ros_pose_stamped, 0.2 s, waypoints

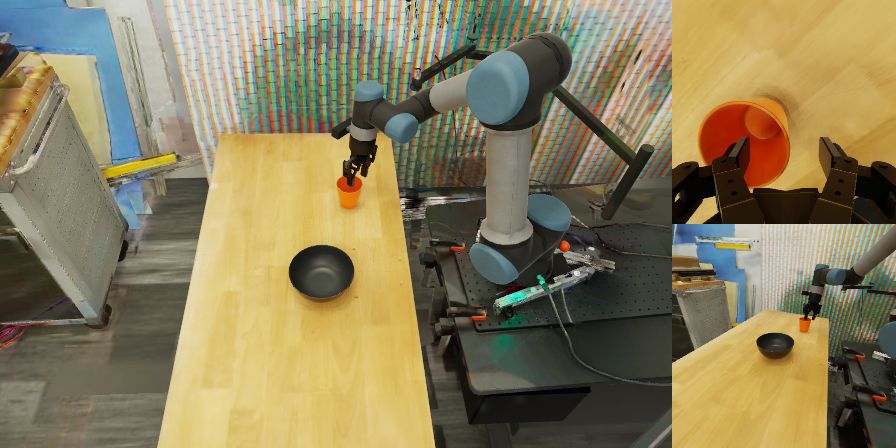R 428 -298 86, 8 9 -99, -67 -74 -12, 57. Camera 542 789 1140, -3 -65 -76, -100 4 0
pose: {position: {x: 0.4281, y: -0.2982, z: 0.0863}, orientation: {x: -0.932, y: 0.358, z: -0.021, w: 0.054}}
gripper: {position: 0.0571}

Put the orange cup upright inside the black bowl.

pose: {position: {x: 0.4290, y: -0.2998, z: 0.0805}, orientation: {x: -0.932, y: 0.358, z: -0.021, w: 0.054}}
